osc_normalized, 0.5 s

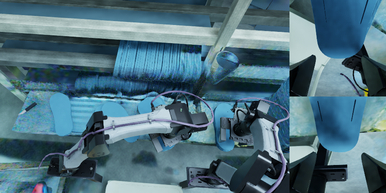R 158 -396 71, 16 -1 -99, -9 -100 -1, 86. L 107 -101 149, 15 8 -98, 50 -87 0, 87. Camera -93 1 858, 50 1 -87, 7 -100 3

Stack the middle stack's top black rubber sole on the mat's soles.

[0.000, 0.000, 0.000, 0.000, 0.000, 0.000, -1.00, 0.011, -0.034, -0.027, -0.034, -0.016, -0.033, -1.00]
